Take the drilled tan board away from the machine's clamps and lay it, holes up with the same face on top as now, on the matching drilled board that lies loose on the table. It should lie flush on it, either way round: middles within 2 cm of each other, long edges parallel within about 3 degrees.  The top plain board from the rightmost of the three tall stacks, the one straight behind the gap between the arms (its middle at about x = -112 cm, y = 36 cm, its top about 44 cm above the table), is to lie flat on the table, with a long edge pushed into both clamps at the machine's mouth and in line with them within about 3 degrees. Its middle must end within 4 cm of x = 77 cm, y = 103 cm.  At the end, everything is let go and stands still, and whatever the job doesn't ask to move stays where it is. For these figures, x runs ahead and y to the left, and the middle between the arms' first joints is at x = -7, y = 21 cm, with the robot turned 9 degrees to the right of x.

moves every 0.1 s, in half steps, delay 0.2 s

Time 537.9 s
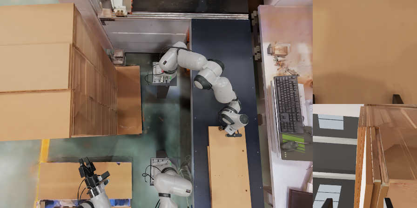C581 R386763201453504588508600500060e492756089 L656870247502598479400501497085e584744333

L500500500
L496500494
L494500494
L494500496
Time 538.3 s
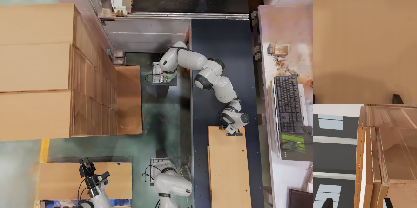C581 R386763201453504588508600500060e492756089 L658870249501598479400501497085e584744334

L494500496
L488500510
L481500523500502500500
L469504537500504500500
L456508551500506500500
L444512564502510502500
L432518576502512502500
L438518560502512502500
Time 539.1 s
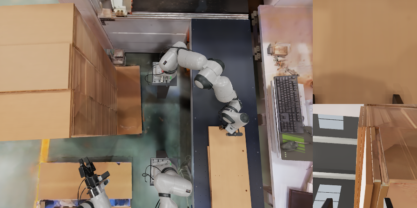C581 R386763201453504588508600500060e492756089 L657870249502598478400501497085e584744334

L445516542502510504500
L500500500500500500500
hold
hold
